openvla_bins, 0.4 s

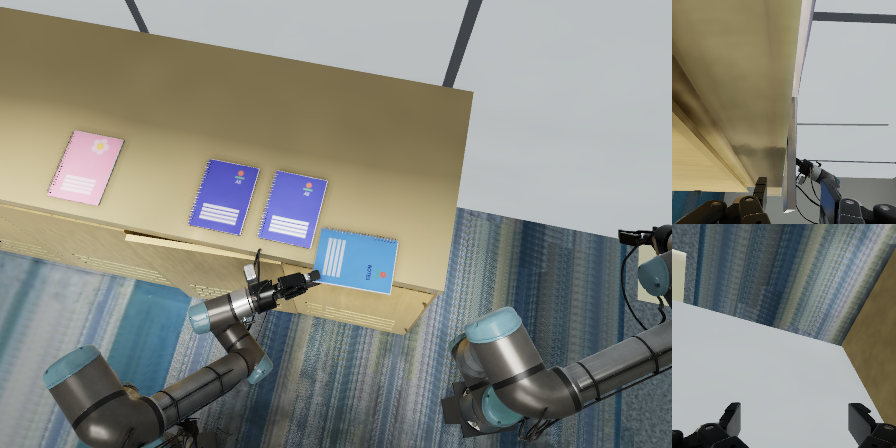R 783 21 1430, -7 -14 99, -99 9 -6, 87. L -49 136 1383, 94 -32 11, 0 -35 -94, 49. Camera 1753, 0 -35 -94

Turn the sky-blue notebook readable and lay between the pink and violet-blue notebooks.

128 128 128 128 128 128 255 129 128 128 128 128 128 0
